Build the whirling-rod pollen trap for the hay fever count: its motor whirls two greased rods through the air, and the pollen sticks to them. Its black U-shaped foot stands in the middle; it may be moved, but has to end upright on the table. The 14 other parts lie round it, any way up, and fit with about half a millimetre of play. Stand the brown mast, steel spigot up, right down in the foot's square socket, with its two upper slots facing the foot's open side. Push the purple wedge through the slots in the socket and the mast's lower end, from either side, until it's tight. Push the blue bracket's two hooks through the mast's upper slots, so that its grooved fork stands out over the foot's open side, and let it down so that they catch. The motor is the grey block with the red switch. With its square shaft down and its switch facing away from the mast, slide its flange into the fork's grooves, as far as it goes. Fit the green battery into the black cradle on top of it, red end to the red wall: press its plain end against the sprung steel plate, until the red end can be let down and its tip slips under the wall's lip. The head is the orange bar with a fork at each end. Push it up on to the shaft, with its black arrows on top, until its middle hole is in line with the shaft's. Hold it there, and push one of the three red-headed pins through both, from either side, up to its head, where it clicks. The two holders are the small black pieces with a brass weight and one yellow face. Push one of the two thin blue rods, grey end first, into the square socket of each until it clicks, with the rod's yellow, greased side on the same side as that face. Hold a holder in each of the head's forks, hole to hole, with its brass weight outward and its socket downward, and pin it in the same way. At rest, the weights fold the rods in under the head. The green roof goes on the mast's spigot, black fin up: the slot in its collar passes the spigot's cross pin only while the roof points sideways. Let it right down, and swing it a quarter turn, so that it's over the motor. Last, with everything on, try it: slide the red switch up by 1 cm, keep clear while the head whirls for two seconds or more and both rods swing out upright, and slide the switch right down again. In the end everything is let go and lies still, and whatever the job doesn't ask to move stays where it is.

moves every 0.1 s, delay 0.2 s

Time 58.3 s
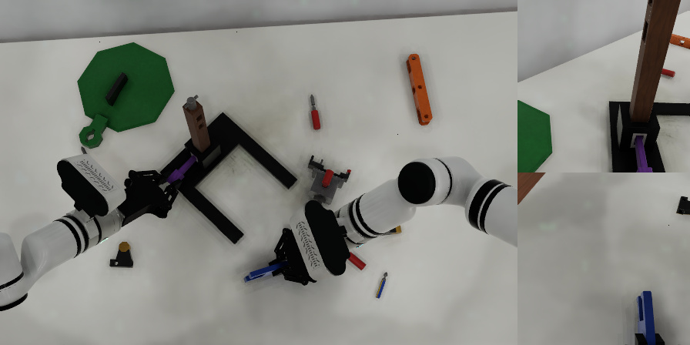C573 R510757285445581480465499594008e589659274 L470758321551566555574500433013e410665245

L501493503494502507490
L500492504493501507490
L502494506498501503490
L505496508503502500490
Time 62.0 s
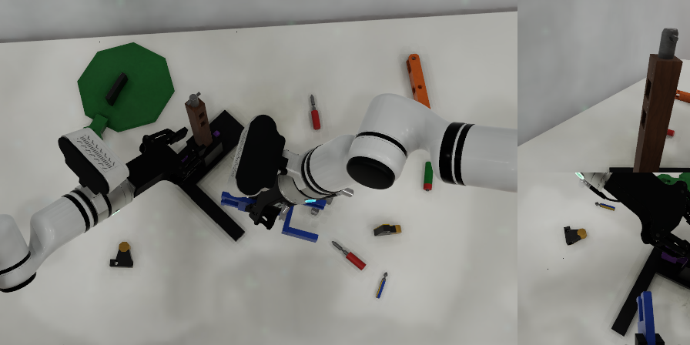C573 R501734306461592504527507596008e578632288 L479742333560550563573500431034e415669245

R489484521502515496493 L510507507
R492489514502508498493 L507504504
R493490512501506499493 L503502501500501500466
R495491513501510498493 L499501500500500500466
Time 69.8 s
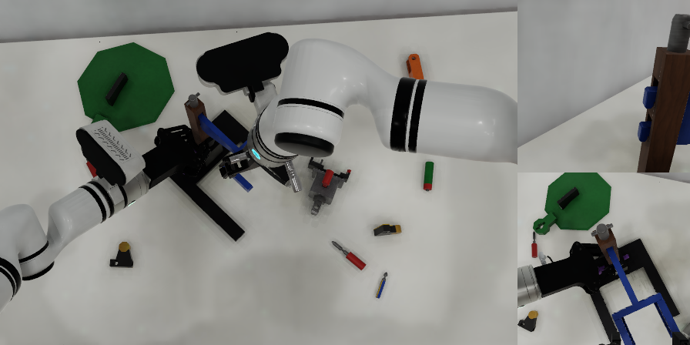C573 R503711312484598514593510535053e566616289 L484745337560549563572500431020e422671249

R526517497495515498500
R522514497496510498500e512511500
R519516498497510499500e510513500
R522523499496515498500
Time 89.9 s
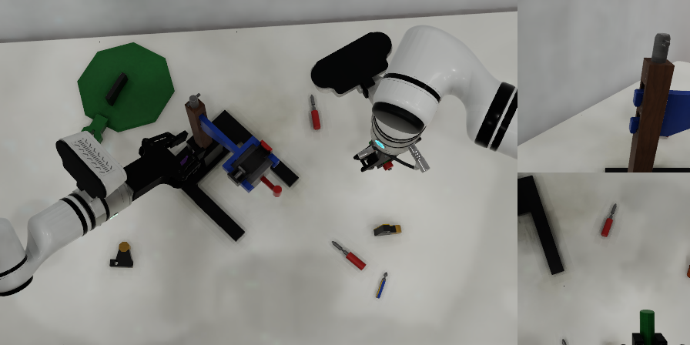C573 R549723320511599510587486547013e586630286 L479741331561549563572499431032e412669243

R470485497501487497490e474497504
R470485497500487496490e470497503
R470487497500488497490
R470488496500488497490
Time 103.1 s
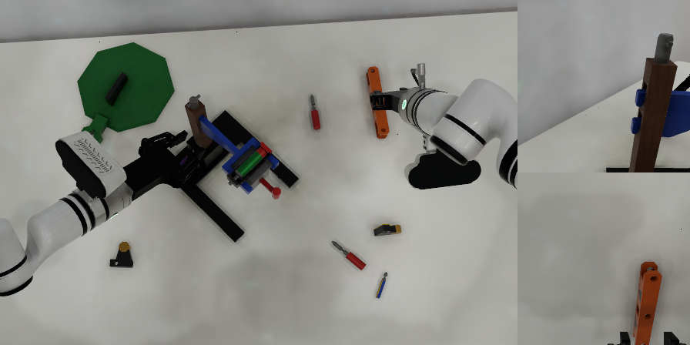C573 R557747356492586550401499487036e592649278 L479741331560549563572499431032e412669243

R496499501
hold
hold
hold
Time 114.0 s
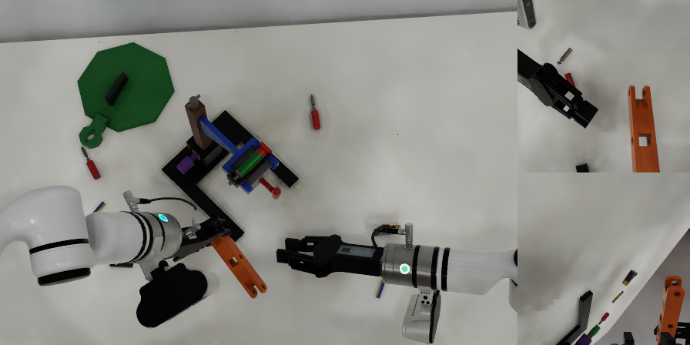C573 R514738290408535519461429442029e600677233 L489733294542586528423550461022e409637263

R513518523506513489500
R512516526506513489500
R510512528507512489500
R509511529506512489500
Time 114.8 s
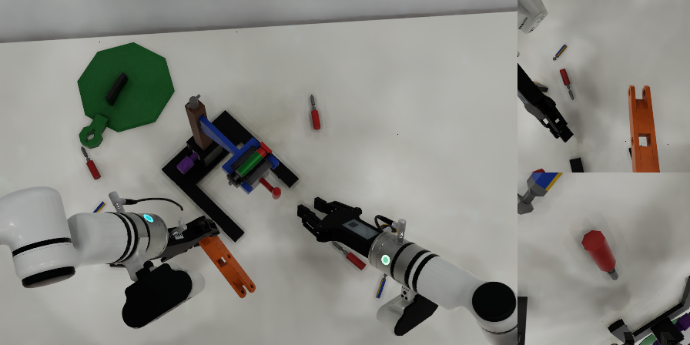C573 R524751310437555555422455456029e601676228 L486733294542586529423550461022e406637260

R515497532505509489500e500481554
R513497538505512488500
R504495536505512489500
R498496521504507494500
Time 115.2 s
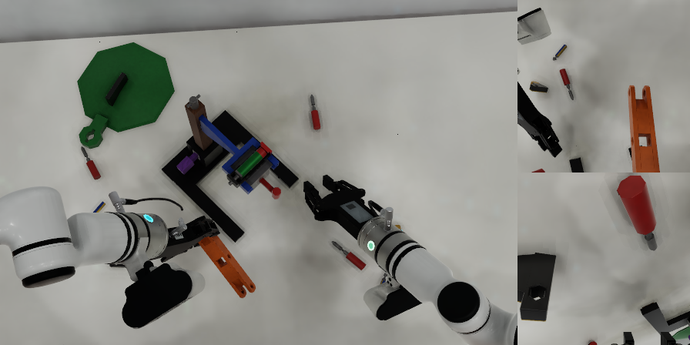C573 R527752321454558567411472463029e604670247 L486733294542586529423550460022e406637260

R497497516503506495500e483508506
R501499518503507493500
R500497519502508494500
R498498511501504496500
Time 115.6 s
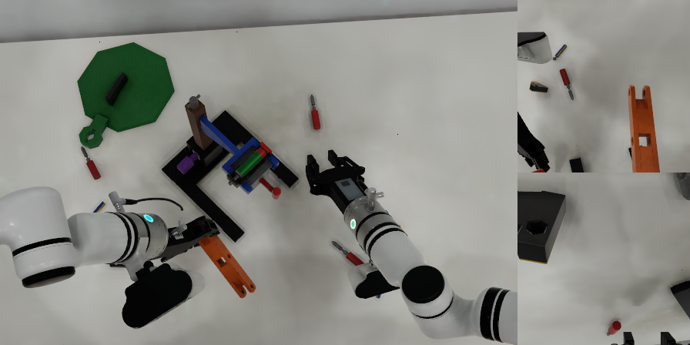C573 R529751330469559574405485472029e597671255 L486733294542586529423550460022e406637260

R498498510502504496500
R500499510502504496500e487507500
R498498508501504497500e488506499
R500499506501504497500 Le499504498
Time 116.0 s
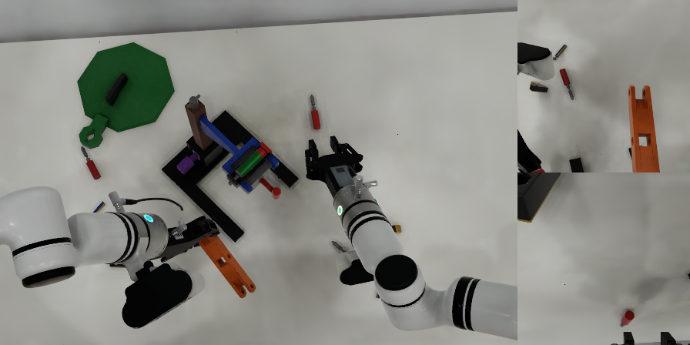C573 R529750336479559578402492479029e591672258 L486733294542586529423550460022e406637260

R500499506501503497500 Le499504497
R500498508501503497500
R500498508501503497500
R499499504
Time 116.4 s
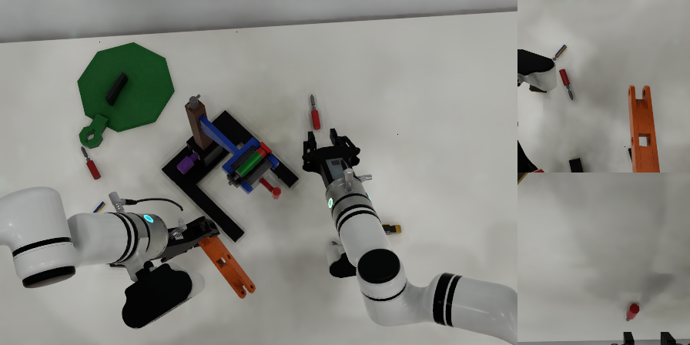C573 R529749339485559580401497484029e586674259 L486733293542586528423550460022e406638260

hold
hold
hold
hold
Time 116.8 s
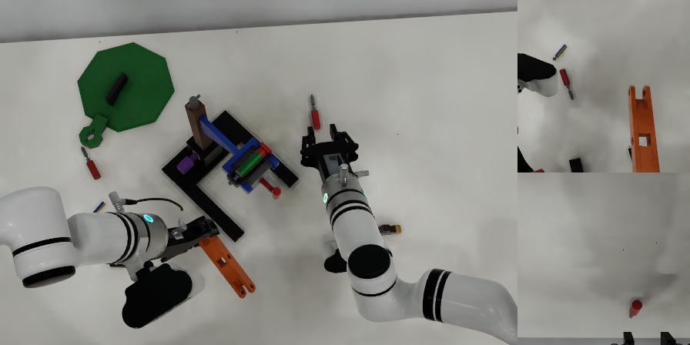C573 R529749340488559580401499486029e584675260 L486733294542586529423550460022e406638260

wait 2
R500511503
R499520506
R498520504
R495515505
R496512506
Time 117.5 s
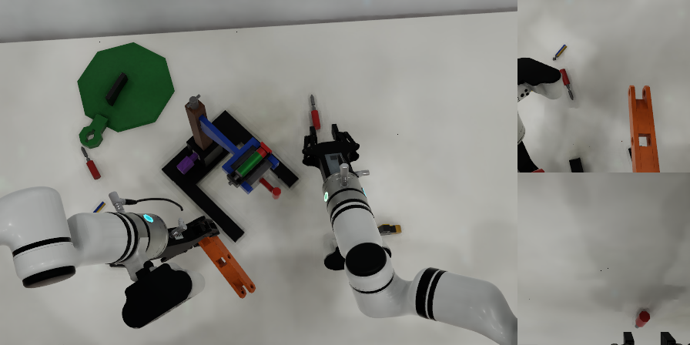C573 R530754342489558580401499487029e581676259 L486733294542586529423550460022e406638260

R496509507
R497505504
R497503504
R497504505
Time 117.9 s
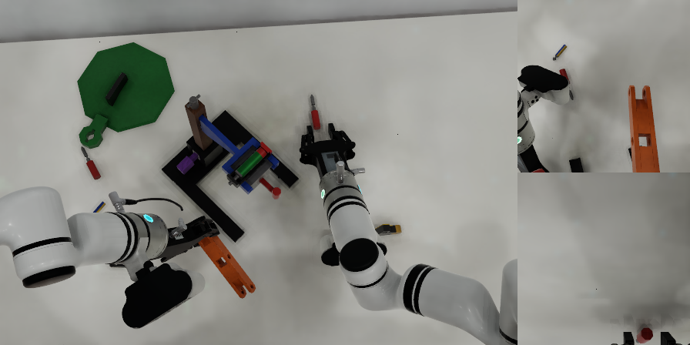C573 R529758344489559580401499486029e577676259 L486733294542586529423550460022e406638260

R498504506
R497504505e492497507
R497503504e493496507
R498501503500500500486
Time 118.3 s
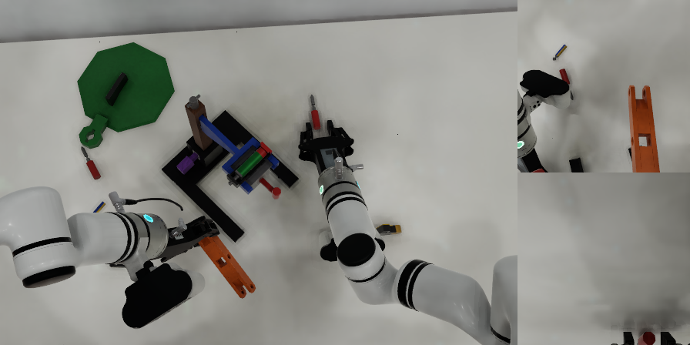C573 R529760346488559580401499487029e574676260 L486733294542586529423550460022e406638260

R499501501500500500486
R499502499499500500475
R498501499499500500482
R498501499500500500490
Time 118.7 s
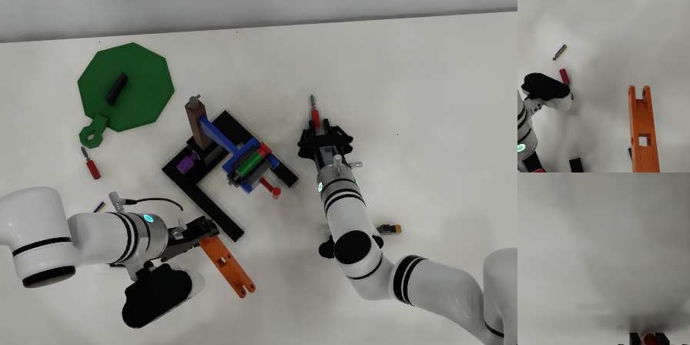C573 R529761348489559580401499487015e573676262 L486733294542586529423550460022e406638260

R499501499500500500490
R499501499500500500490
hold
hold
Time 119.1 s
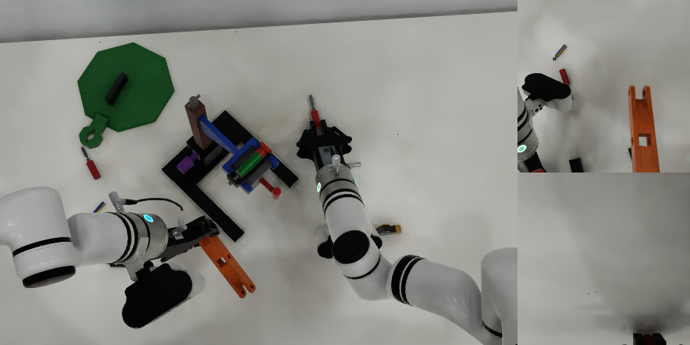C573 R528761348489559580401499487011e572676262 L486733294542586529423550460022e406638260

hold
R500487500 L504511506497495502490
R500474500 L509522513494490505490
R502473495501496501490 L516525517495490505490
R503479489501491501490 L519525518496491504490
R505486487501491500490 L516522515496493503490
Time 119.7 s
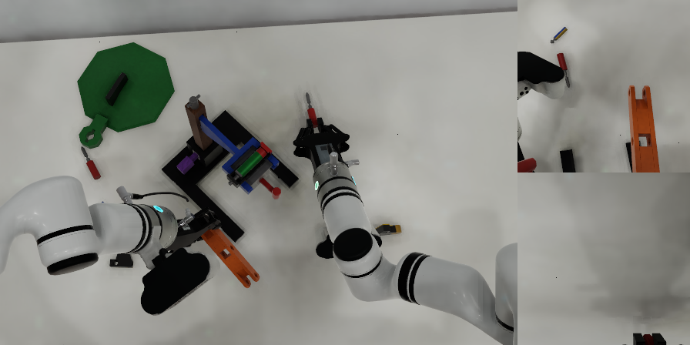C573 R526755346487559580401499484011e577674263 L487738298535589528426545450022e412642263

R503482484501490500490 L511511506492481497490
R499478477501488500490 L505503500489468491490
R500478480501490500490e529492490 L500501499491470490490
R500480479502491500490e527494486 L498503497490470491490
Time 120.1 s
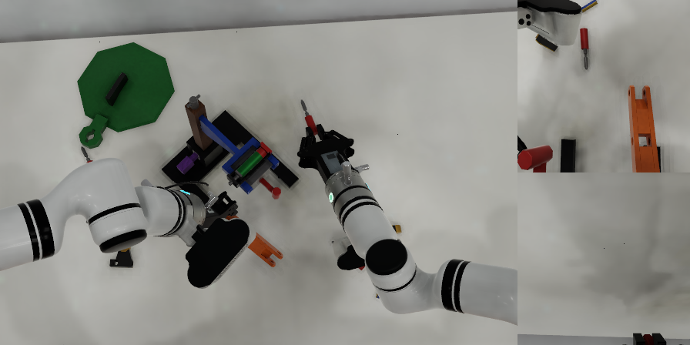C573 R525747339474558577405498470011e589670263 L492745303529592527441540429022e421648267

R498480474502490501490 L499501498489465489490
R498483475501490501490 L500501498490469490490
R499483477502490501490 L499502498490469491490e495510490
R497483472503489500490e523494481 L500501498489465490490e496512489
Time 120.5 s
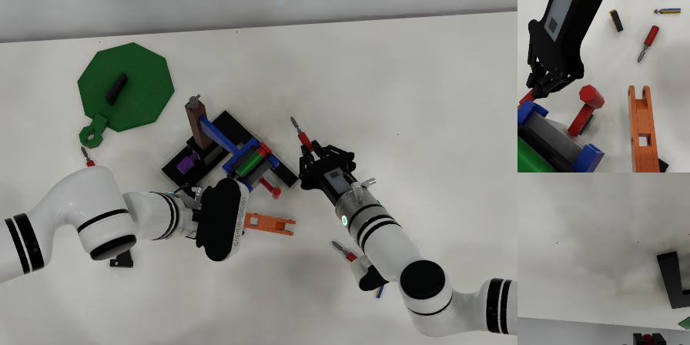C573 R523740330464556574410498457011e599667259 L492745303529592528483534407022e418653263

R497486473502490500490e519497480 L500500499491470491490
R496490472502491502490 L500502498490470490490
R495493472502491501490 L500502498490469490490
R495496474502492501490 L500502497491473492490
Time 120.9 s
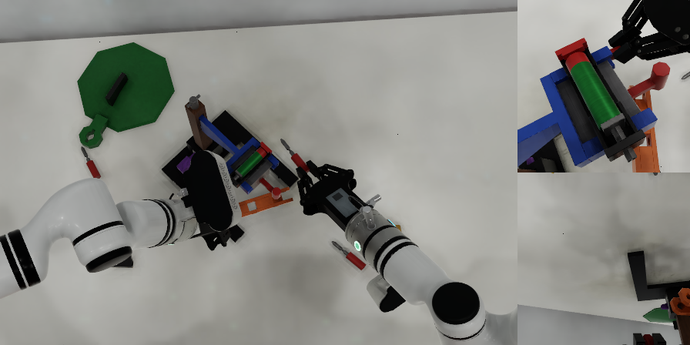C573 R520733318451553569418498443011e608664252 L492745304529592528537516409022e417659258

R497496484502494501490e508501483 L501501497494483495490
R498501487501495500490 L503497502497492498490
R498503487501495500490 L504495506498495501490
R497504488502496500490e502505482 L505494508499496502490
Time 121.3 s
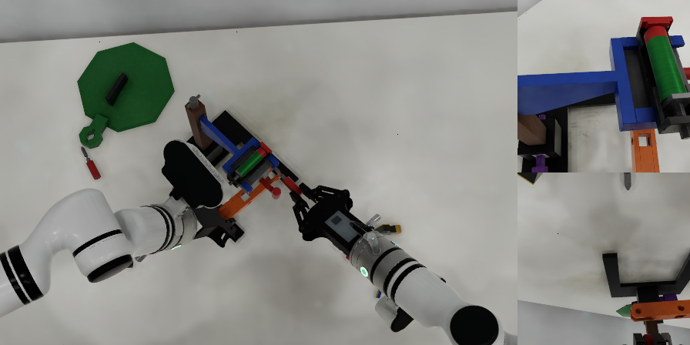C573 R518731309443551564425498434011e612664246 L492745303528592527566502425022e417664254

R499504491502497500490e502506482 L505495506499498502490
R498503492500497501490 L503496505499498501490
R499502493500497501490 L502496505
R499502494501498500490 L502497504499498501490
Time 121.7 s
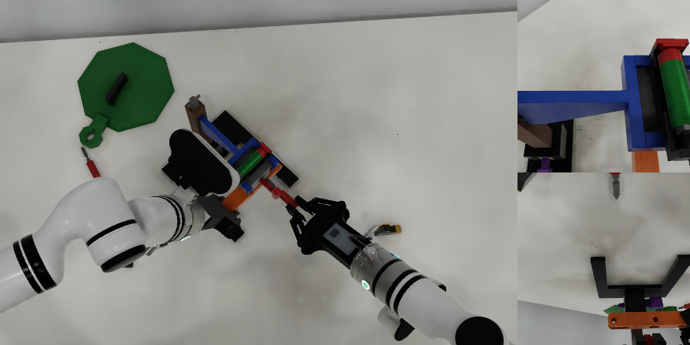C573 R516732305439549562428499430011e612665240 L493743306525593527570502428022e420663256

R500503494501498500490 L503497504499497501490
R498502494501498500490 L503497504
R500502497 L502498503
hold
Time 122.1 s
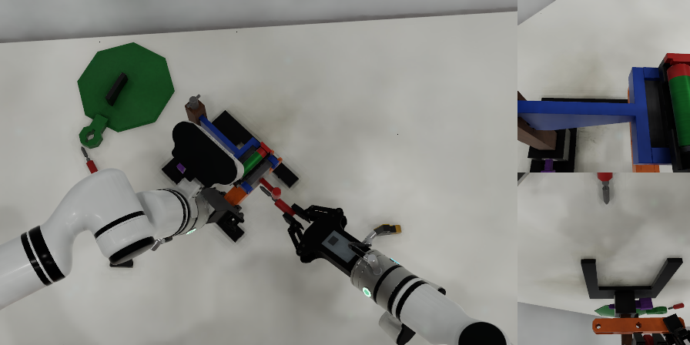C573 R515733302436548560431499427011e613666237 L494742308523594526572502431022e422663258

hold
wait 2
L501498500
L502497500500501500490
L502495500
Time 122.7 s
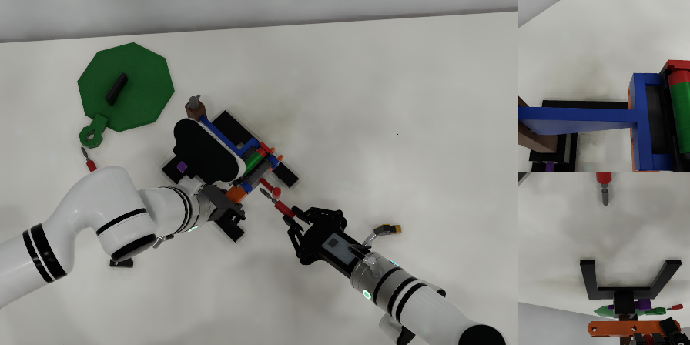C573 R515733301436548560432499427011e612666236 L494742308523594526573502431022e423662259

L501494500
L500494500
L499494500
L499494500
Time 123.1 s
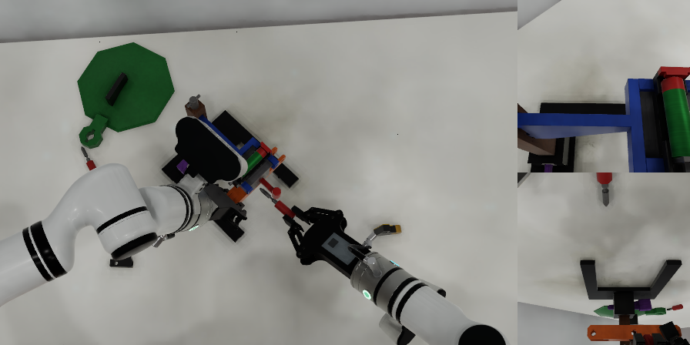C573 R515733301436548560432499427011e612666236 L495740308523594526572502431022e423661259

L500493501
L500492500
L500492500
L500493500
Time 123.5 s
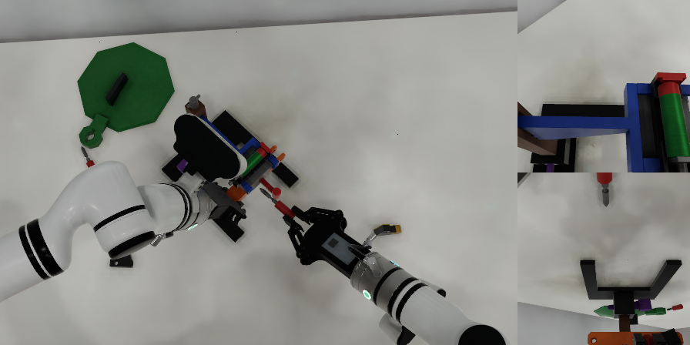C573 R515733301436548560432500427011e612666236 L494737308523594526572502431022e422660260

L500493501
L500495501
L500498500
hold
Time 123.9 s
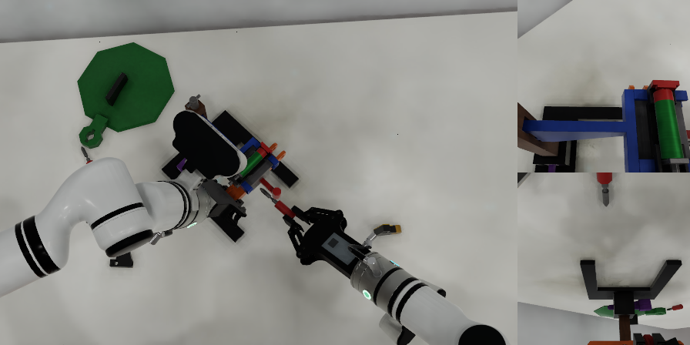C573 R515733301436548560432500427011e612666236 L494735308523594526572502431022e422659261

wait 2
R499499502
R498499503501501501490
R497498504e496506495
R496499503501502501490
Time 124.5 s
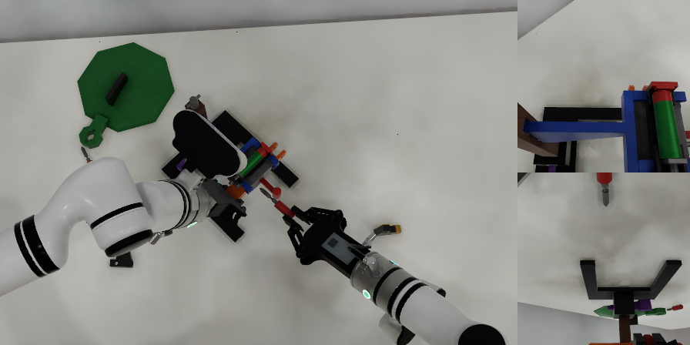C573 R515733302436548560432499427011e612666236 L494735308523594526572502431022e422659261

R496499504
R496500505
R496499505
R495499505
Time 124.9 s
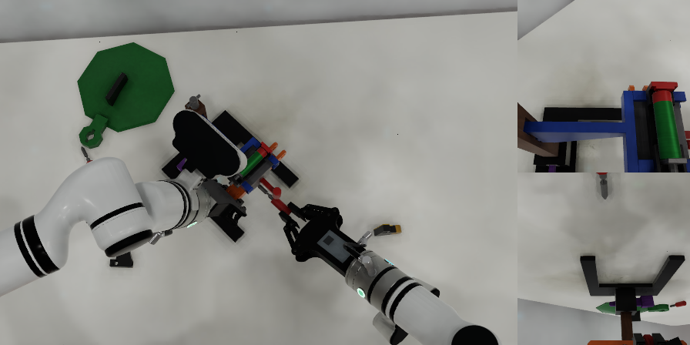C573 R514733303437547562430500428011e611668235 L494734308523594526572502431022e422659261

R495499505
R495500505
R495500505
R495500505
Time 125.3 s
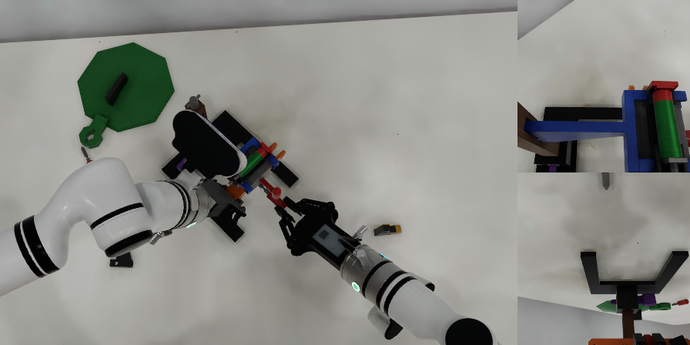C573 R512733305437546562430500428011e609669238 L494735308523594526572502431022e422659261

R495499506
R494499506
R494499506
R494499506
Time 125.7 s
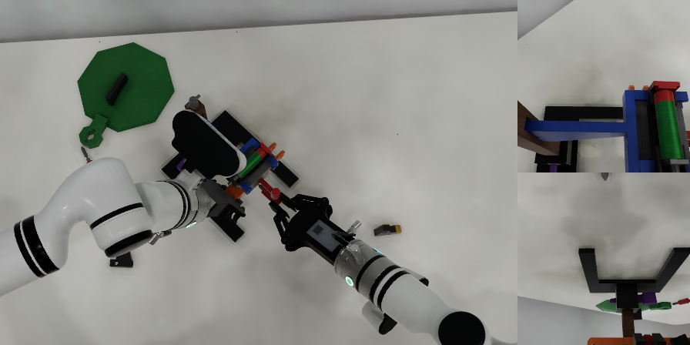C573 R510733306437547562430500428011e608669240 L494735308523594526572502431022e422659261

R495499506
R494499506
R496500505
R498499503 L502500499
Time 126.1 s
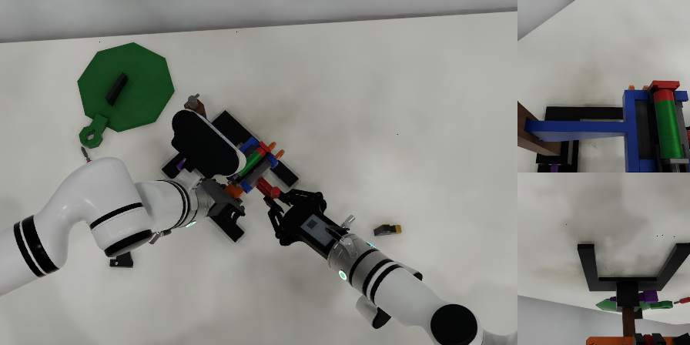C573 R508733308437547562430500428011e607669243 L494735308522594526572502431022e422659261

L502500499
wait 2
R499499502
R498499503
R498499503
R498499502
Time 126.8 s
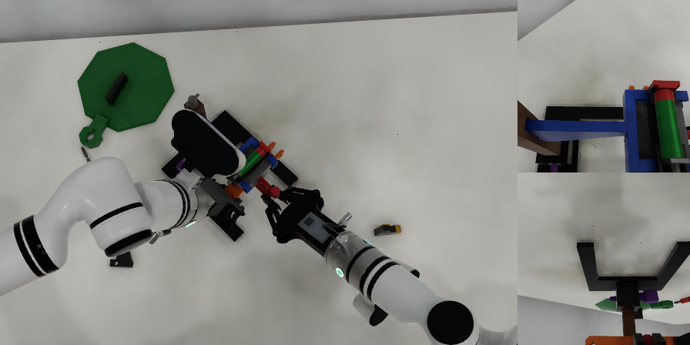C573 R507733309437547562430500428011e606670244 L494735308522594526572502431022e422659261

hold
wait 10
R501500500
R502500498
R503500498
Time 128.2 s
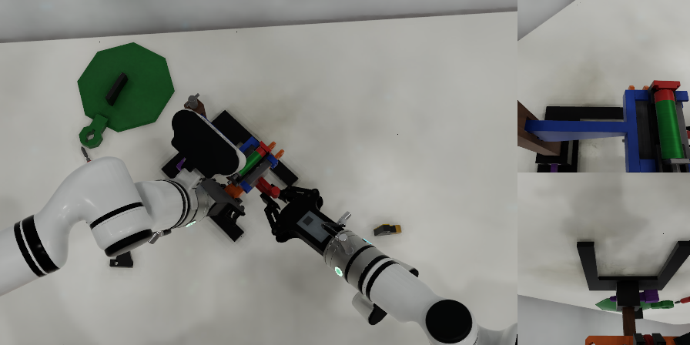C573 R507733309437547562430500428011e606670245 L494735308522594526572502431022e422659261

R503500498
R503500498 L499499502
R503500497 L498499502
R504500497 L497500502
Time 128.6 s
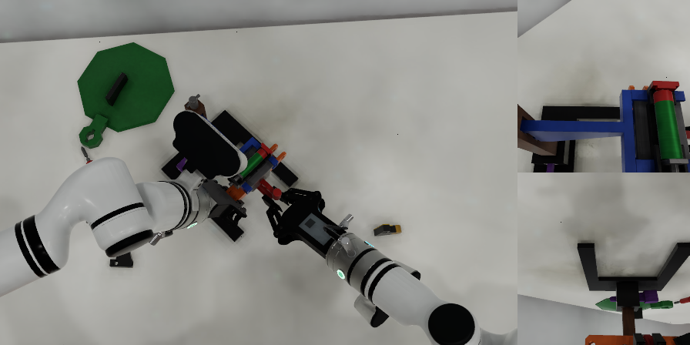C573 R508733309437546562430500428011e606670243 L495735307523594526572501431022e422659261

R504500497 L497500503
R503501498 L496500503
R501501498 L495500503
L495500503
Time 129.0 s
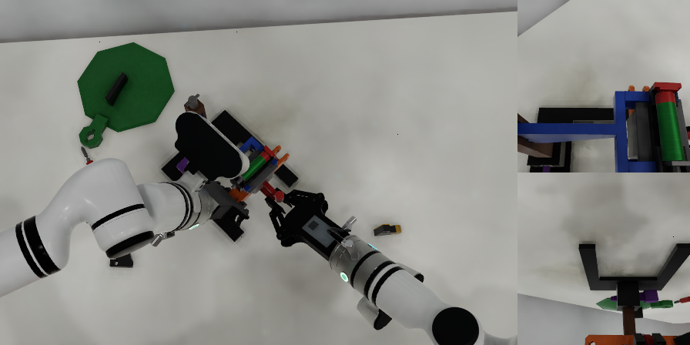C573 R509732308437546562430500428011e607670242 L496735307524594525571501430022e422659261

L496500503
R501502499 L497500503
R501502499 L497501502
L497501502
L497500502
L497500502
L497500502
L497500502
L497500502
L497500502
L498500502
R502501498 L498500502
R504500496 L498500501
R505500495 L497500502501500501490
R504501495 L495501504
R502501497 L496501503501500502490
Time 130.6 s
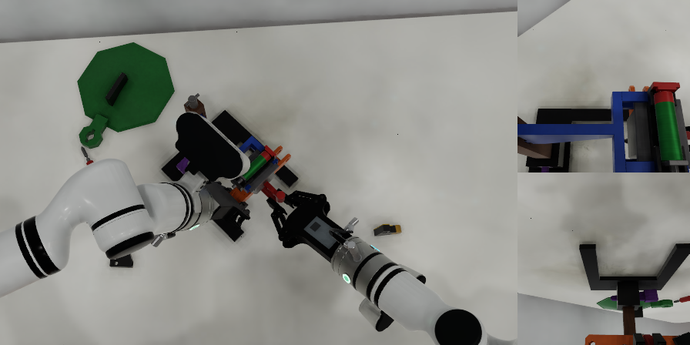C573 R510732307437546562430500429011e608669241 L496734307524594526571501430022e422659261

R500501497 L495501503
R500500498 L496501502
R500499499 L497501501
R501500500 L497501501
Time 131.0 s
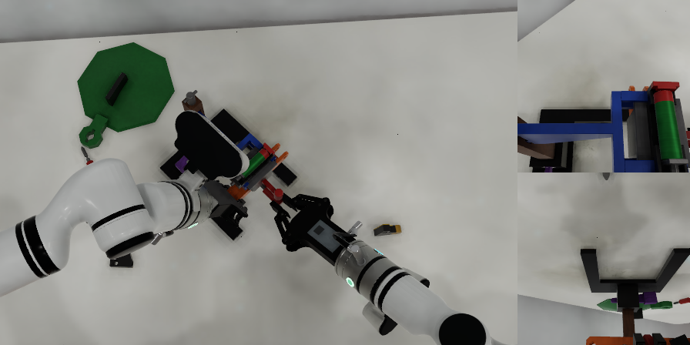C573 R511732306437546562430500429011e609669240 L495734308523594527571502430022e422659261

L497501501
R500501500 L497501501
R499501499 L498501501
L498501500
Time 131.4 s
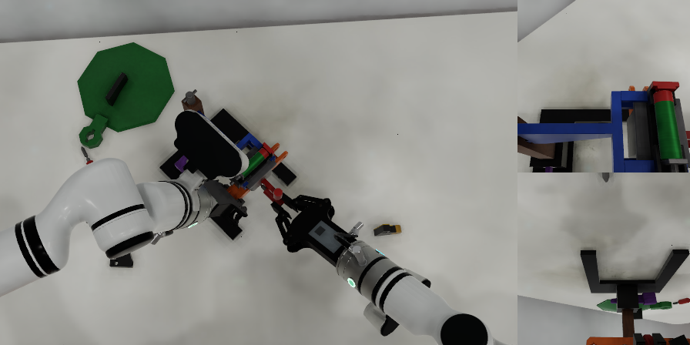C573 R511732306437546562430500429011e609669239 L495734308523594527571503430022e422659261

hold
hold
hold
hold
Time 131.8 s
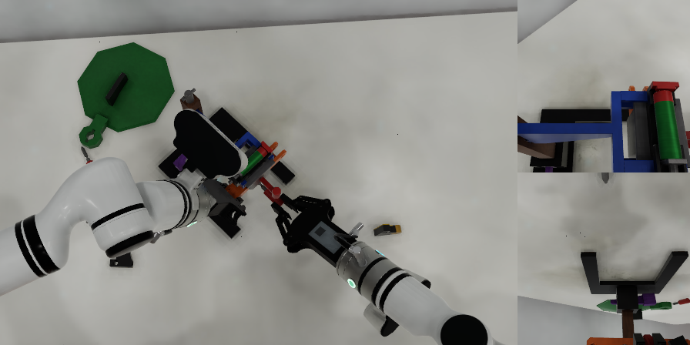C573 R511733306437546562430500429011e609669239 L494734308522594527571503430022e422659261

R502500498
R505500496
R506500495
R506500495
R503500497
R503499497
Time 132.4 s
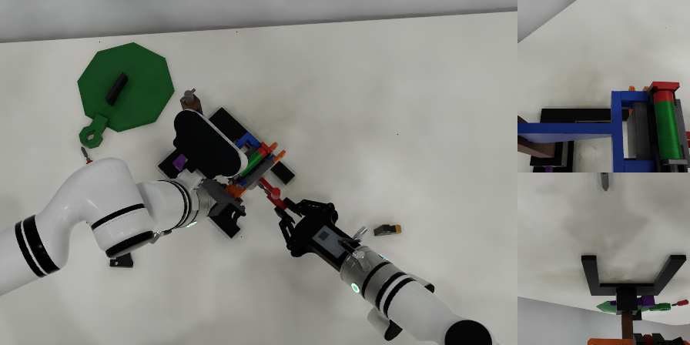C573 R513733304437547562430500428011e610669237 L494734308522594527571503430022e422659261

R504498497
R506498497
R506498497
R504498499
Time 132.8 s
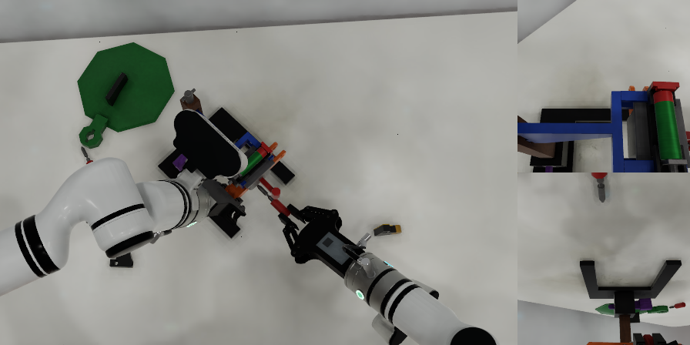C573 R514734302437547562430500428011e611669234 L494734308522594527571503430022e422659261

R502498501
R501497502
R500498502
R500498502
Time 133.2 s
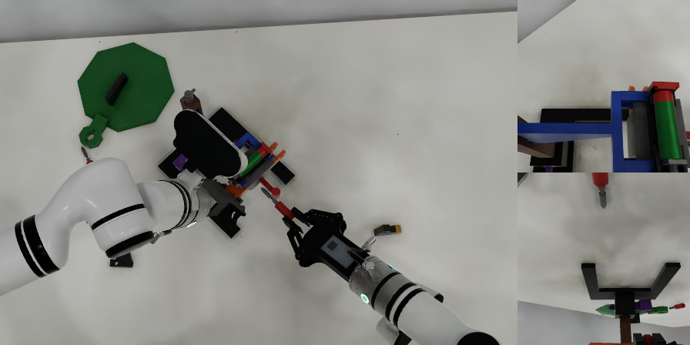C573 R515734301437547562430500428011e611668232 L494734308522594527571503430022e422659261

R500498502
R500498501
hold
hold
hold
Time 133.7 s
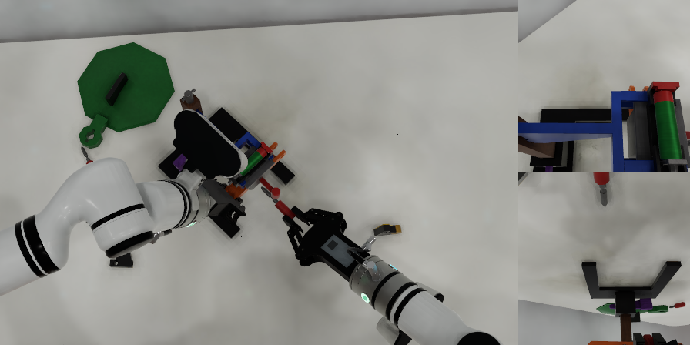C573 R515733301437547562430500428011e611668232 L494734308522594527571503430022e422659261

hold
R503513501496500496490 L500503500
R506525501492501492490 L500505500
R506532503492501491490 L500506500
R503532505494500492490 L500506500
R500528503495500494490 L500505500
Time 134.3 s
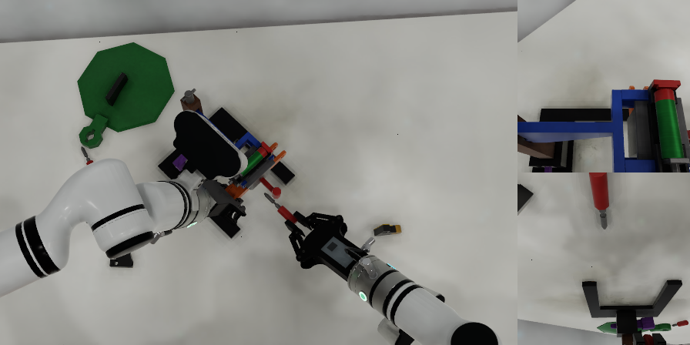C573 R517740301441555558430499429011e611667240 L494735308522594527571503430022e422659261

R497522502498500497490e489511498 L500505500
R496518500e490515486 L500506500
R496517496 L500506500
R495514496 L500504500
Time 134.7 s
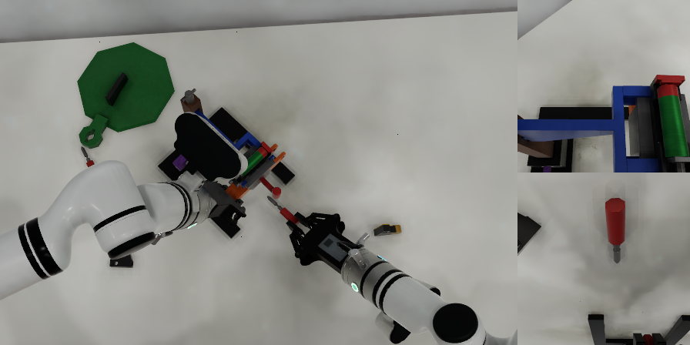C573 R518751303445562556429501429011e606669246 L494737308522594527571503430022e422660260

R497511499 L500503500
R497509498 L500503500
R498507499 L500503500
R498504499 L500505500
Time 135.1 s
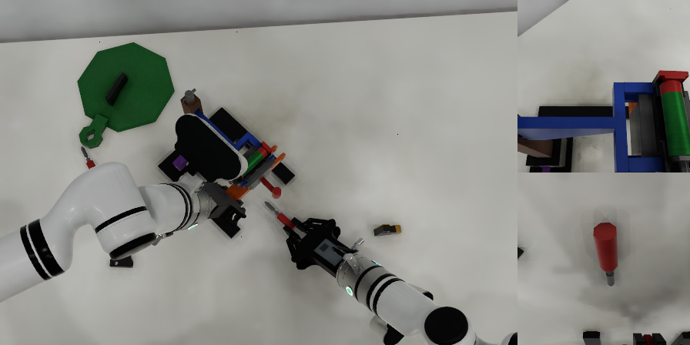C573 R517756302445563555429501429011e604672242 L494738308522594527571503430022e423661260

R499501499 L501507500
L501508500
L505504497
Re500502495 L506501497
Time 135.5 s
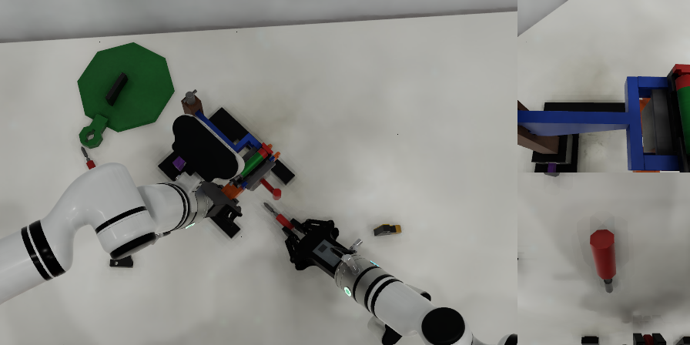C573 R516757302445563555429500429011e603673241 L492741309521594528572505431022e423661260

Re500502495 L506500498
R499501498 L505500498
L505500497
L505500497
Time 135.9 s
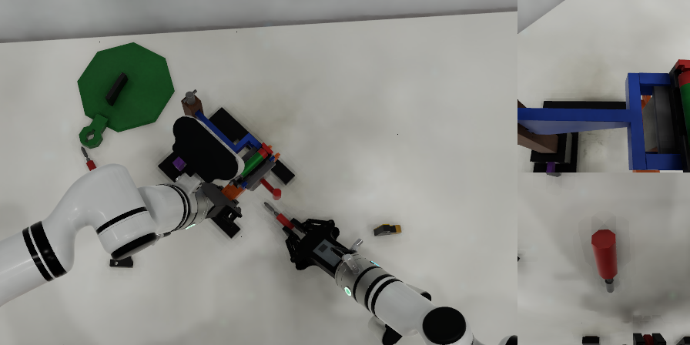C573 R516757302445563555429500429011e603674240 L492741309521594528572505431022e423662259

L504500498
L503500498
hold
hold
